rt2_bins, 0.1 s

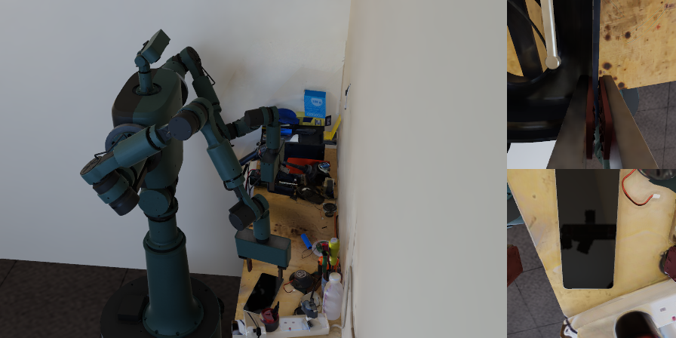R 404 -353 110, 5 13 -99, 96 -26 1, 85. L 395 17 149, 1 0 -100, -18 -98 0, 2. Camera 499 -1559 1298, -9 82 -56, 99 11 0

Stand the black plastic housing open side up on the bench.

0 128 128 128 128 128 128 0 128 115 115 128 128 128 255
